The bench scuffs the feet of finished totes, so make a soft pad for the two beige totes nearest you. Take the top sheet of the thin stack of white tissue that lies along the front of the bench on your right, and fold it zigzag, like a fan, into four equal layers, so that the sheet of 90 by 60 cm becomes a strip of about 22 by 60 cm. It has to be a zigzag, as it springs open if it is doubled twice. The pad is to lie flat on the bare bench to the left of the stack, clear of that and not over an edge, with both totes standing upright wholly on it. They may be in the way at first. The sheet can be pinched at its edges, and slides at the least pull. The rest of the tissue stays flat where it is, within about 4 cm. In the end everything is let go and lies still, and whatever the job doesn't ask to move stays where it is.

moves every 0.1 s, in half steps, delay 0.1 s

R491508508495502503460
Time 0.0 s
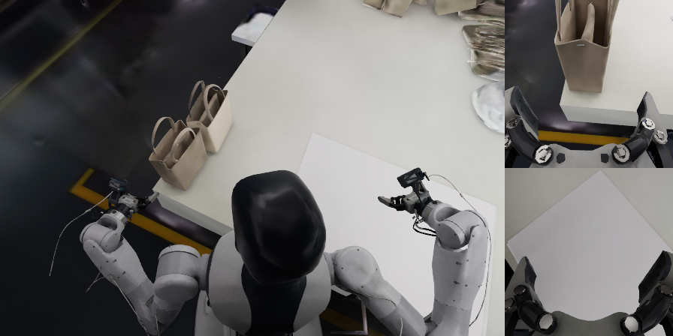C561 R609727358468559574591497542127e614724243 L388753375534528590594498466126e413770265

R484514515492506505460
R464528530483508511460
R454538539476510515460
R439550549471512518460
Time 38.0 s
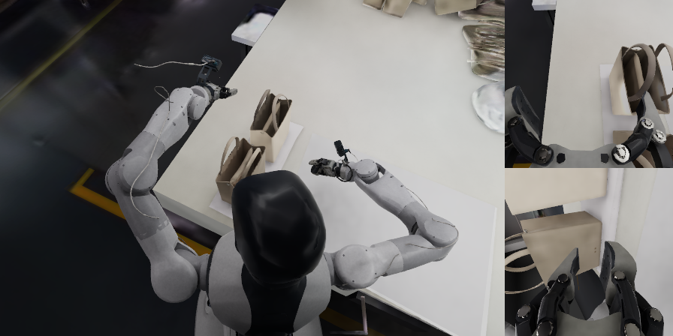C561 R552779411427550546544587477026e629721313 L461711463538547580590500457124e411669340

L485498502
L494498502
hold
hold
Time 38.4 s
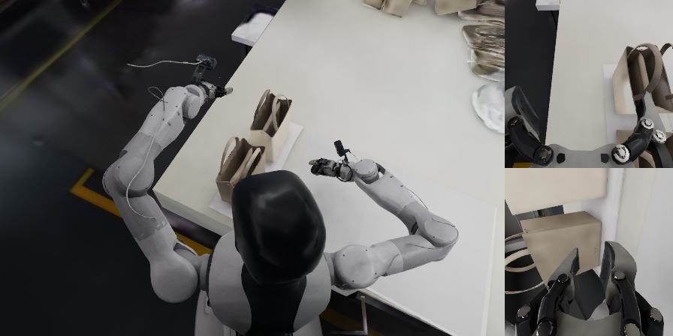C561 R552779411427550546544587477026e629721313 L458710464538547580590500457124e409670339

hold
hold
hold
hold
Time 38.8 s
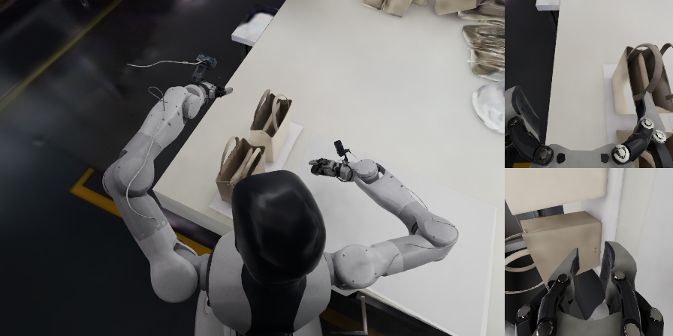C561 R552779411427550546544587477026e629721313 L458710464538546580590500457124e409670339

hold
hold
hold
hold
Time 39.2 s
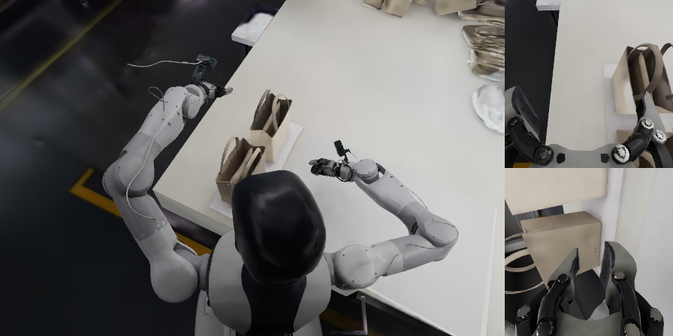C561 R552779411427550546544587477026e629721313 L458710464538546580590500457124e409670339

hold
hold
hold
hold
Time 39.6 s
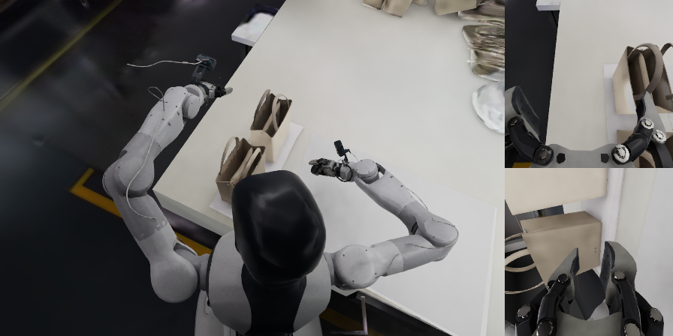C561 R552779411427550546544587477026e629721313 L458710464538546580590500457124e409670339

done
